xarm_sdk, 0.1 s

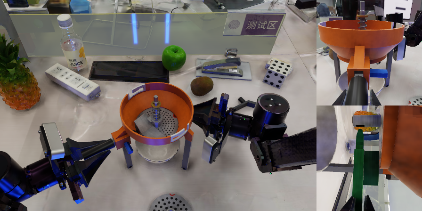R 473 -103 104, 36 93 -5, 4 4 100, 9. L 362 86 126, 47 -88 4, -88 -47 -1, 20. Camera 71 -26 604, 65 -1 -76, -1 -100 0
right.set_servo_cartesian([473.4, -103.3, 104.0, 92.9, -1.5, 158.6])
right.set_gripper_position(90)
left.set_servo_cartesian([362.3, 85.7, 126.4, -11.4, -87.9, 129.3])
left.set_gripper_position(198)

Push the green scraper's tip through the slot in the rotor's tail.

right.set_servo_cartesian([472.0, -101.2, 103.0, 92.9, -1.8, 158.7])
right.set_gripper_position(0)
left.set_servo_cartesian([362.2, 85.7, 126.4, -11.8, -87.9, 129.6])
left.set_gripper_position(0)
